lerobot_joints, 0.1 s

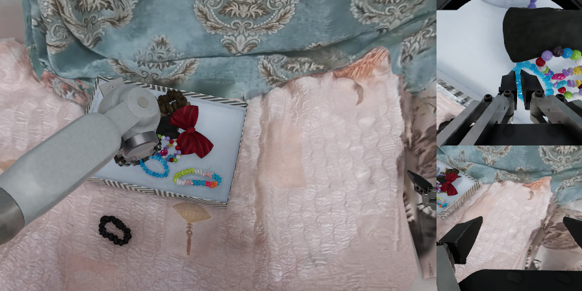R joints -105 43 56 127 46 -35 -7, 413 -326 260, 77 22 -59, 28 -96 1, 98. L joints -4 -65 68 -62 -140 22 -56, 575 162 21, 17 5 -98, 30 -95 1, 10. Camera 120 58 1055, 41 -5 -91, -13 -99 0
{"right_j1.pos": -104.7, "right_j2.pos": 43.1, "right_j3.pos": 56.1, "right_j4.pos": 127.4, "right_j5.pos": 45.7, "right_j6.pos": -34.6, "right_j7.pos": -6.8, "right_grip.pos": 100, "left_j1.pos": -3.8, "left_j2.pos": -65.4, "left_j3.pos": 67.8, "left_j4.pos": -62.1, "left_j5.pos": -140.0, "left_j6.pos": 22.3, "left_j7.pos": -56.2, "left_grip.pos": 10}

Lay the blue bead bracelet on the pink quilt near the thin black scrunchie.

{"right_j1.pos": -104.7, "right_j2.pos": 43.1, "right_j3.pos": 56.1, "right_j4.pos": 127.4, "right_j5.pos": 45.7, "right_j6.pos": -34.6, "right_j7.pos": -6.8, "right_grip.pos": 100, "left_j1.pos": -4.2, "left_j2.pos": -63.6, "left_j3.pos": 67.6, "left_j4.pos": -65.1, "left_j5.pos": -140.4, "left_j6.pos": 21.5, "left_j7.pos": -57.3, "left_grip.pos": 0}
